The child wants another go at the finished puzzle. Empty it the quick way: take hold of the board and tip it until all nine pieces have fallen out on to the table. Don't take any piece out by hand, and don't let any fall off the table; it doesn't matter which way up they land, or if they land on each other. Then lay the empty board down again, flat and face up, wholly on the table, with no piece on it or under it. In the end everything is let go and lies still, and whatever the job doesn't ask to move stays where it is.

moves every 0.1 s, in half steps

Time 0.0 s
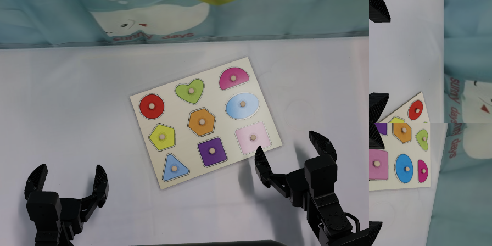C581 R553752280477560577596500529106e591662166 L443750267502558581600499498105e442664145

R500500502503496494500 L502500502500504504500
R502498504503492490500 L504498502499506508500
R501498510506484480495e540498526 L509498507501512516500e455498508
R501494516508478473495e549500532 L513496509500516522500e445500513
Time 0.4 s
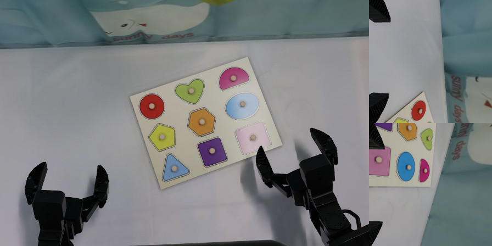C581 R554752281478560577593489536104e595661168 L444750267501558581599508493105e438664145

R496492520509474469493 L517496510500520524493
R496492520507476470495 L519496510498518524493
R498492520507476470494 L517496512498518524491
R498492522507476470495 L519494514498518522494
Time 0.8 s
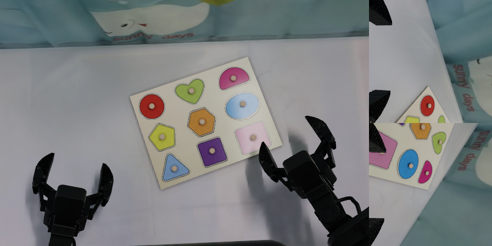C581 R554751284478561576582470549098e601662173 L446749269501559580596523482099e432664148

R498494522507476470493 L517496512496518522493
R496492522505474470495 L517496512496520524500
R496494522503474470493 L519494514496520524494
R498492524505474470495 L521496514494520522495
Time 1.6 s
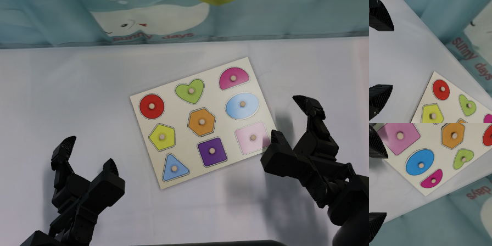C581 R556751293480570569536440571083e613662191 L453750273501568573573550452084e423669158

R497498530496472472492 L523502516488520519492
R498502528494472471494 L525502518486520519494
R499500532494472473491 L523504518484522519491
R499506530490474475493 L526504520483522517493
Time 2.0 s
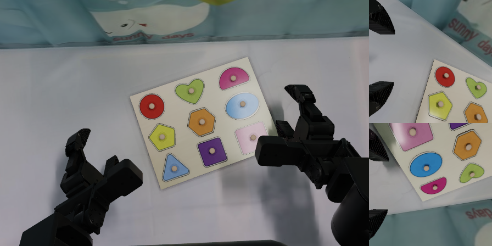C581 R556752297481577561509440580075e617663204 L457751276502577564558552437075e420673169

R503510532486474475490 L524508520481520514490
R501510536486474475493 L524512522479520514493
R505512539484474477495 L522516522477520514495
R505518537480476478500 L522518524475518512500
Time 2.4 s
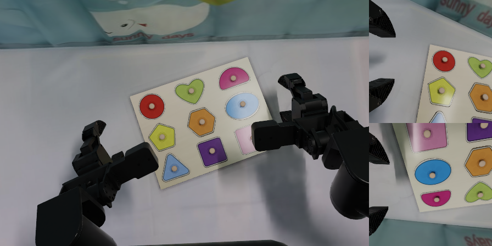C581 R556755302485588546485452586067e617663218 L462755278502587549543543421067e418678187

R507520541476478480500 L522522524471516510500
R504520543473480482500 L524522526469516509500
R504520545473484486500 L522522528469514507500
R503520540473488488500 L518522526471510506500
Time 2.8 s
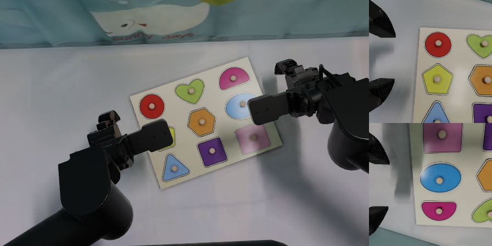C581 R558761308492597525468474591067e613665232 L467760281502596527533525409067e419679207

R503512530483494490500 L508514519482506504500
R500510526486496495500 L507512515484504503500
R499516514482496494500 L507516507482502502500e525502534
R500512518484498495500 L507512513484502503500e527504530
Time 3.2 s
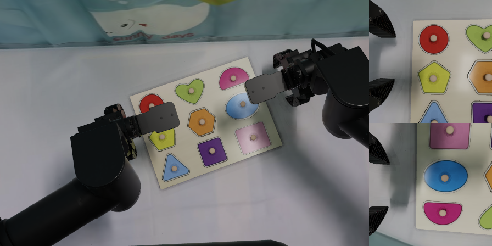C581 R558763312496599512464487592067e608666241 L469763283501599513530512405067e423679217

R499508516488498497500 L507510511486502501500
R501508512490498497500 L503506512490502501500
R501508510488498497500 L505508508490502501500
R499510510486500497500 L508510505488502501500
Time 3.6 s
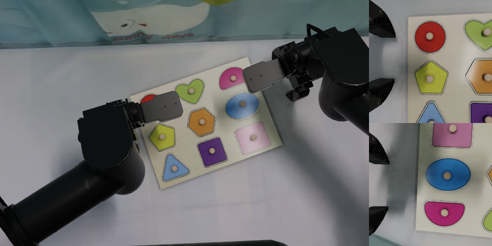C581 R559765314498600504463496593067e603666246 L470765284501600505529504404067e426679222

R499508512488500495500 L507510507488500501500
R497504508494500497500 L505506506494500499500
R498502504 L502502504
hold
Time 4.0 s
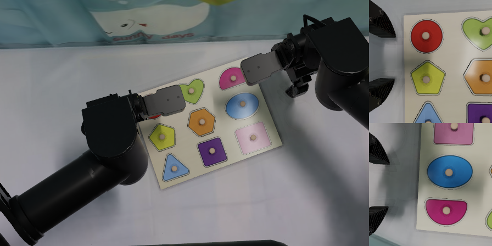C581 R559766315500600500463500593067e600667250 L471766285501600501529500404067e428678225

hold
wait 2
R473504516 L483504515
R447508530500498500500 L469508531
R441506531 L463506535500496502500
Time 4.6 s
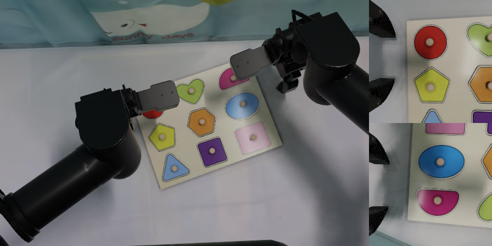C581 R552767319499600500462500593067e595668252 L468767288501600500529500404067e428678226

R469514515 L484514523
R490524503 L503524510
R494526495 L514522503
R490520495 L512518501
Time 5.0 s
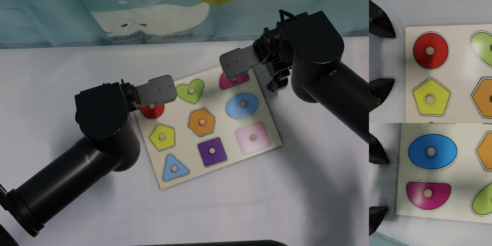C581 R549771319499600500462500593067e590670254 L467771291501600500530500405067e430678227

R488512497 L514512503
R488508497 L514508503
R484502497 L518502504
R482500494500498500500 L520498506500502498500
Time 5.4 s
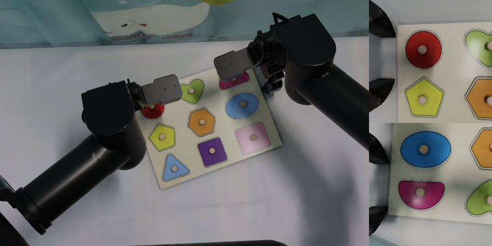C581 R546772319500600500462500592067e588670254 L470772291501600500530500405067e433678228

R479500492500496502500 L522496506
R475500492500496504500 L522496506502504496500
R475496492503496506500 L520492506506504497500
R477494492505496508500 L520490504508504499500
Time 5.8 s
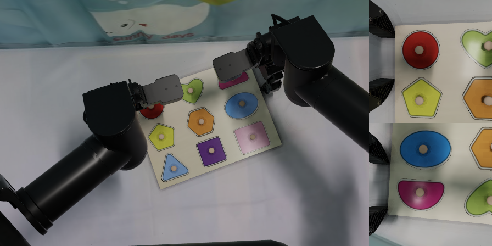C581 R546772319499600502462498592067e589671253 L470772292500600502530502405067e433679227

R477488490515496511500 L522484502518502502500
R477482490523498514500 L522478502526502504500
R478474480527500516500 L523470494530502507500e491512461
R478466478531502517500 L523462494534500507500
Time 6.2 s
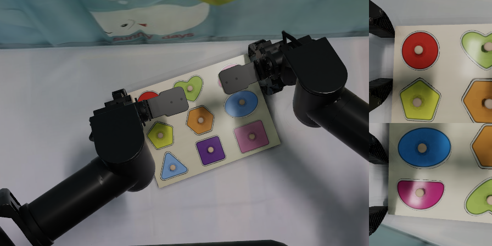C581 R545768320492598521464478591067e597671244 L470768293494598521530522407067e431680221

R476458472528510521500 L519454494534498501500
R473456464524514524500 L513452489532494497500
R470450457524510524500 L503446490534500497500
R464444453526506522500 L501442490536510497500
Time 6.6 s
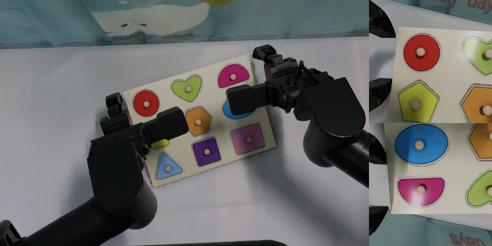C581 R544758316482589542477455586067e606671230 L467758292491589545531545416067e427682208

R458442446531506519500 L499440488536514501500e465496413
R459442442533508517500 L497440486536516503500e469492415
R458448432531508515500 L496444480534516503500
R456448430531506515500 L494444477534514503500
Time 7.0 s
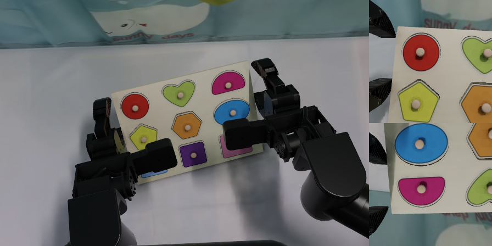C581 R540747310480575563487434574067e610670216 L463748290491576565522565427067e420680194

R456454426531506515500 L496448474536512501500
R456458424531506513500 L499452468536514501500
R459464422531506511500 L502458458534512501500
R463464422531504513500 L506460456534510501500
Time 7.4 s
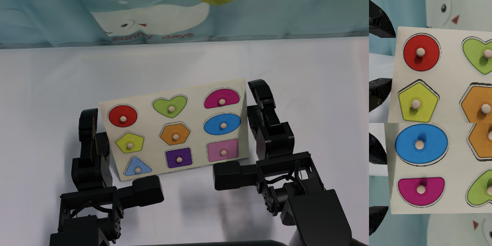C581 R536736298481551584496414551067e607670199 L457736285493552585513585449067e412673178

R472470423531500511500 L516466449534508499500
R480474426531498511500 L525468446536506499500
R482480426533496511500 L529474440536504499500
R484482426533496511500 L531478438534504499500
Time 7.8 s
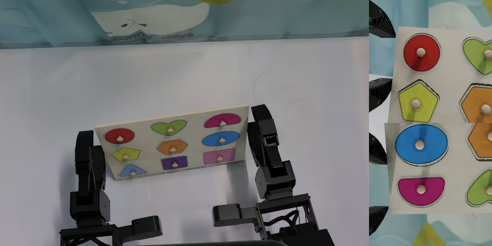C581 R536729287480525595501403526067e605668188 L457729275493526596509596475067e413669168

R486486427533496509500 L534482437534504499500
R484486428533496511500 L534484437536502499500
R484492428533496511500 L534490435536502499500
R484492428535496511500 L534492437536504499500
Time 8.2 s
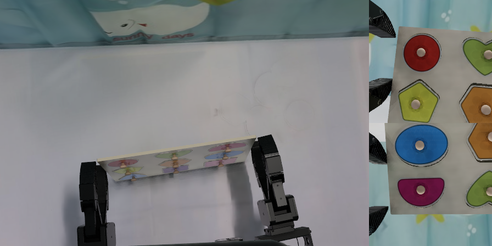C581 R538726274480498598505400499067e601668182 L459726262492498600504600502067e420670162

R484498428533494511500 L531496438536504499500
R483500436529494509500 L531498446532504499500
R482502456519496508500 L529500462522504498500
R479500466517496508500 L526498472518504498500
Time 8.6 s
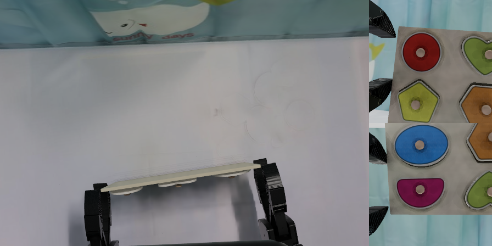C581 R540726264480478596507402479067e594671180 L460726252492479597501598521067e428672160

R479498468517494508500 L526496476520504496500e543512496
R478500470515494507500 L528498478516504495500e545512494
R478498474513494507500 L526498478514504497500
R478496478509496507500 L526496482512504497500
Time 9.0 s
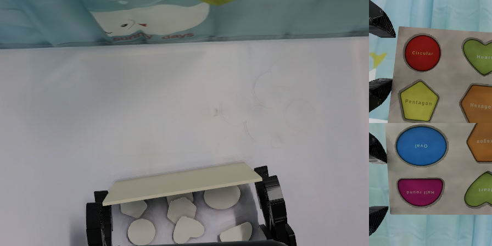C581 R540727260480468593508405469067e589673181 L461727248493469595500595531067e434674160

R480496480507496507500e473506492 L527494488510504497500
R478496480509494507500e471506491 L525494490510504495500
R478496478509494507500 L525496488510504495500e534508499
R478498478509494507500 L525496490510504497500e536506499
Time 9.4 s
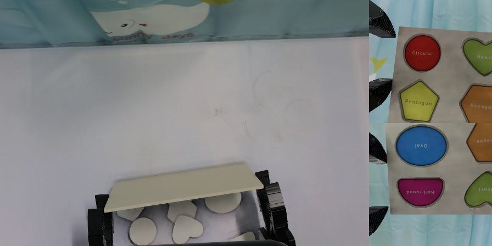C581 R541727257481462591510407464067e585675181 L461727246493463593499593537067e437676161

R475496486505494506500 L525494492506504497500
R477494492502496504500 L524494498504506496500
R476492494500496504500 L526492500505506494500
R476492494500496504500 L526490500503506494500
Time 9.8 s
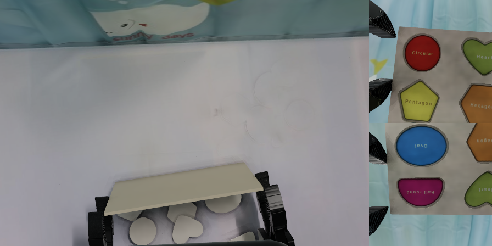C581 R541728257481462590509408463067e584675181 L461728245493462592499592538067e439676161

R477492492501494506500 L524490502503504494500
R477492492501494506500 L524490500502504496500
R477492492502494504500 L524490500502506496500
R476492494502494504500 L524490500502506496500
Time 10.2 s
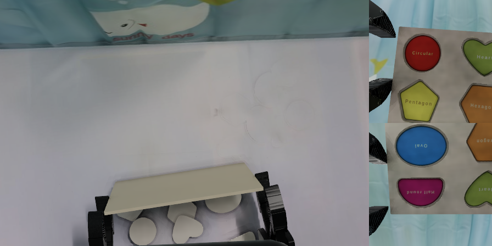C581 R541728257481461590510408463067e584675181 L461728245493462592499592538067e439676161

R476492494502494504500 L524490500504506496500
R477492492500494504500 L524492500502504496500
R477492492500494504500 L524492500502504496500
R477492492502494504500 L524492500502504496500
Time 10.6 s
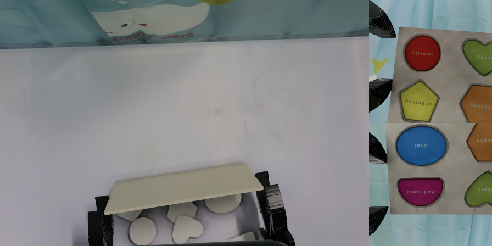C581 R541728257481462590510408463067e584675181 L461728245493462592499592538067e439676161

R477492492502494504500 L524490500502504496500
R477492492502494504500 L524490500502504496500
R475492492501494506500 L524490500502504496500
R475492492501494506500 L524492500502504496500
R475492492502496504500 L524492500502504496500
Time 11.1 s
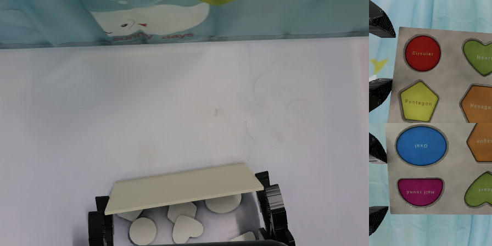C581 R541728257481461590510408462067e584675181 L461728245493462592499592538067e439676161

R475490492500496504500 L524492500502504496500
R475490492499494506500 L524492500502504496500
R477490492501494506500 L524492500502506496500
R477492492502494504500 L524492500502506496500
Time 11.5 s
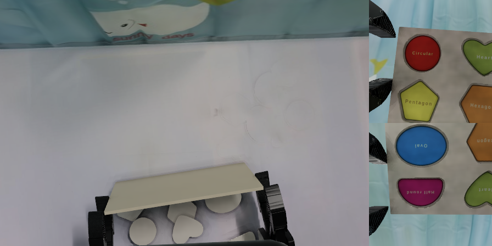C581 R541728257481461590510408463067e584675181 L461728245493462592499592538067e439676161

R477492492502494504500 L524490500502504496500
R477492492502494504500 L524490500502504496500
R473492508498494504500 L523490516500506496500
R472490522496494504500 L520490530498506496500
R468484543490494503500 L518486552490506495500
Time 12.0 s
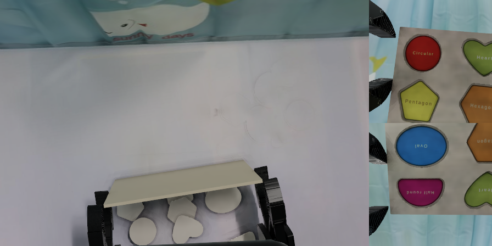C581 R540728261481465592509406466067e586675181 L460728249493465593500594535066e437676161

R467484559484494503500 L514484567485504493500
R466482563482494502500 L514484571483504492500
R467484561478494500500 L516484570479506492500
R467484561474494500500 L514484569475506492500e477486490
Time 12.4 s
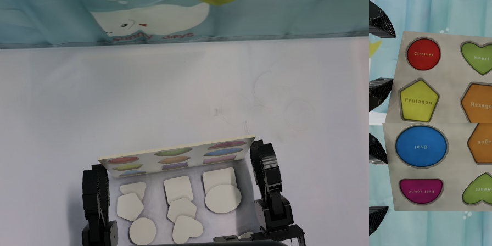C581 R538728276481482596507402483066e592673183 L459728264493482598502598518066e431674161

R468482545478494502500 L515482554479504492500e485488491
R464482545476492502500 L511484555477504492500
R463492555468492501500 L512492565469504491500
R469484533482494502500 L518484544485504493500
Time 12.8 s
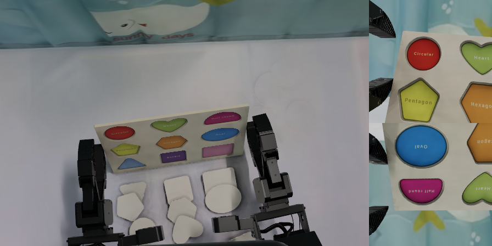C581 R536729286480502598504400503066e597671184 L457729275492502600505600498066e426672161

R471486532482496502500e508498505 L521486540485504493500
R468506539468494499500 L518506548469506491500
R469498552466496499500 L519496562467506491500
R471500554466496499500 L519500562469506491500
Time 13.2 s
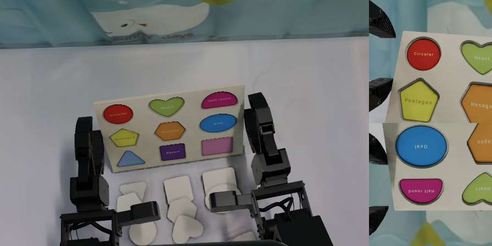C581 R535732296481526595501404527066e600672188 L455732285493526596508596474066e422673165

R472506550466498499500 L519506562469506491500
R472508548466498499500 L519510562467508491500
R472514546466500501500 L519514562467508491500
R474516544468500501500 L521516562467508491500
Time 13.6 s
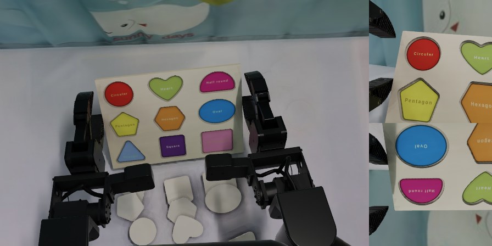C581 R534738305484552584498415552066e599675197 L455738296497552585511585449066e418675176

R474522540466500501500 L521522560466508493500
R476526540466500501500 L523526558466508493500
R481532538464502501500 L528534553466510493500
R485536535464502499500 L532534553466510493500
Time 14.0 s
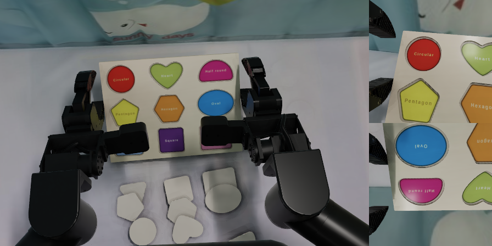C581 R534746312488573567499432573066e595679210 L454746306501573568511568428066e418678191

R481538532466502501500 L530538547464508493500
R483540531464502501500 L530540545464508493500
R482544527464500501500 L529544539464508495500
R482544527464498499500 L529546535464508497500
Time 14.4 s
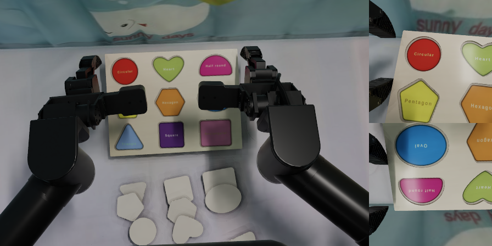C581 R535757317492589545500454589066e589681224 L455757313503589546510545411066e421680209

R480552520464498497500 L528552526464506497500
R478550520466498497500 L524552522466504499500
R477532510478498500500 L523532514480502500500
R477522508484498501500 L525522512484504499500
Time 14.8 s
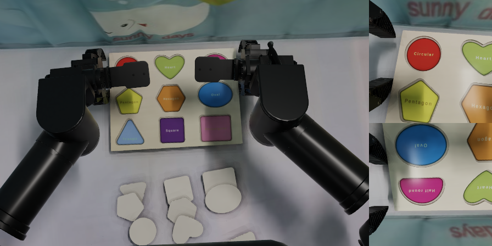C581 R535766320495596527500473596066e582681236 L455766316502596527510527404066e427678223

R476528500480498500500 L526528504480504498500
R476518502486498501500 L524516506488504497500
R478508502494498503500 L526506506494504495500
R476508494492496503500 L526508502492502495500
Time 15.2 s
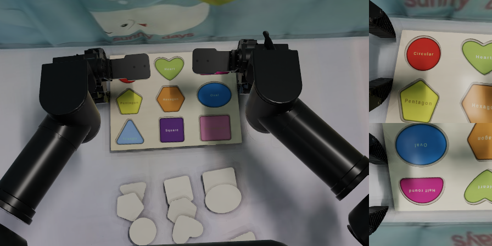C581 R535770321497598518500482598066e578680241 L455770316502598519510518402066e430677229

R486506497494498501500 L518504502
R494500501 L512500501498502498500
R496500500500500502500 L504500498500502500500
L504500500
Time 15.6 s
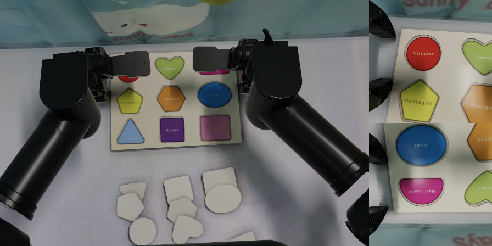C581 R535771321497598517500483599066e577680242 L455771317502598517510517402066e431677230

R502498498e513494509 L498500500
R508496499e517492508 L492498499
R512496501 L488498499
R514496503 L488498499
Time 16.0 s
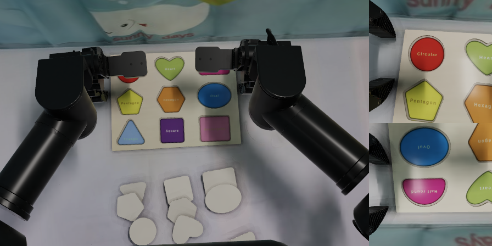C581 R536770321496598517499483599066e580679243 L453770317502598517509517402066e430676230

R508498501 L496498500e490494505
R504500500 Le492494505
hold
hold
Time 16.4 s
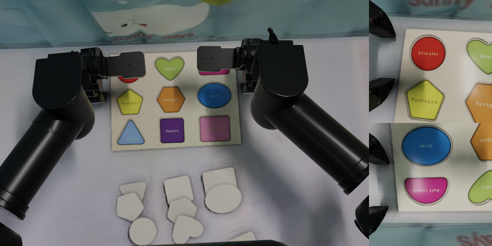C581 R537770321496598517499483599066e581679243 L453770316503598517509517402066e428676230

hold
R510486495502500498500 L492486497502498502500
R519474492 L485474493
R533456489506498499500 L473458482504502502500
R543444486508496497500 L464446477508504503500
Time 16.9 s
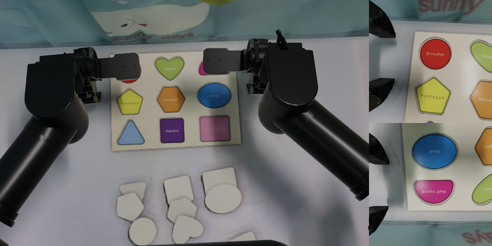C581 R542764319497598520498480598066e587678240 L449764315502598519508519402066e423675226

R554442481508496497500 L456444474510504503500
R554446477508496499500 L454448472508504503500
R542466484506498499500 L466468479506502503500
R523484490 L481486488
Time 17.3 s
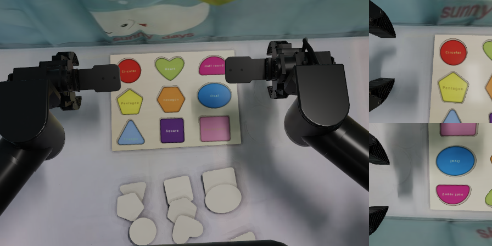C581 R550756316498597524496476597066e598675235 L441755310500597524506524403066e413673218

R513492493502498498500 L493494491
R514492495 L489494493502500502500
R514492495504498498500 L489494493
R510494499 L491496493
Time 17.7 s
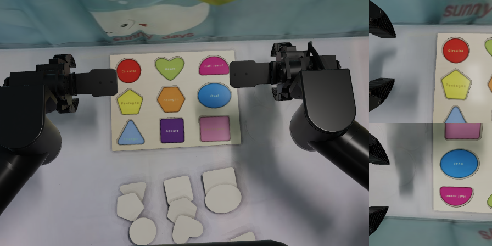C581 R553754315498597526495474597066e600674233 L440754309500597525505525403066e411673217

R506498499 L494498497
hold
hold
hold
